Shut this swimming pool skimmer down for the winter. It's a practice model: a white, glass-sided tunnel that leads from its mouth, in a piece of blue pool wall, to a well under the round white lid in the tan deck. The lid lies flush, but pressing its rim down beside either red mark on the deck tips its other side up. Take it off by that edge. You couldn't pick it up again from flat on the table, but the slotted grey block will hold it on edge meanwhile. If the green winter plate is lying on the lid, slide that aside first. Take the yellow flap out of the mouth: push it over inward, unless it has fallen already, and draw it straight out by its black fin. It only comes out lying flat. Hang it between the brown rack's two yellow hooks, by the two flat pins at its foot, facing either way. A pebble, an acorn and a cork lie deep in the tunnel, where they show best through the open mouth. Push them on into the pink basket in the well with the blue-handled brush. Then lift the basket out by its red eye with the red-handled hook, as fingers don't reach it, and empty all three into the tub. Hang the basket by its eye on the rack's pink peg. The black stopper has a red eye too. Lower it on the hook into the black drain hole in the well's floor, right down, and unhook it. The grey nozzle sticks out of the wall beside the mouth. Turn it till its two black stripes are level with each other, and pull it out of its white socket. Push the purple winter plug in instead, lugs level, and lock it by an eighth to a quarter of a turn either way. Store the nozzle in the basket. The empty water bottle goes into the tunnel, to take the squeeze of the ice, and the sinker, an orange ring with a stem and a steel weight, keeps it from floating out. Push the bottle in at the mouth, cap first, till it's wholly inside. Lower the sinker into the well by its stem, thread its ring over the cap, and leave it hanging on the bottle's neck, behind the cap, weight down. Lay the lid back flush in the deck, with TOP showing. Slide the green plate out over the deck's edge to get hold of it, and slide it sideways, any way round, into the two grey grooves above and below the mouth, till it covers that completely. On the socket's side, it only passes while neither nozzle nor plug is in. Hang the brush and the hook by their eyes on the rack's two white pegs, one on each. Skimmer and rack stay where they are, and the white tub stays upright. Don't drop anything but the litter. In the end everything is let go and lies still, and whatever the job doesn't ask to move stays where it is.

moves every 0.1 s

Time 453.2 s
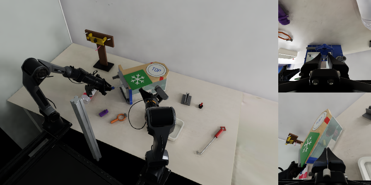C548 R514709437500543590565569467000 L455725457562575525463500593017

L484489485502501497490
L487490476502501497490
L493492466501501496490
L500493463501501496490
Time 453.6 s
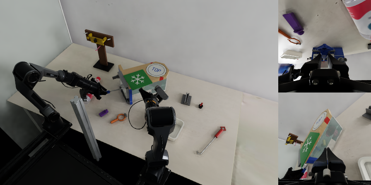C548 R514709437500543590565569467000 L450725448562574523464501593017

L504492475502500497490
L514490494502499497490
L523489509502499497490
L530488515502499497490
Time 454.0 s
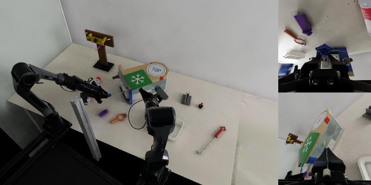C548 R514709437500543590565569467000 L453725444563574524464501593017

L534488517502499496490
L534489517502499497490
L534489516502499497490
L534489516502500497490
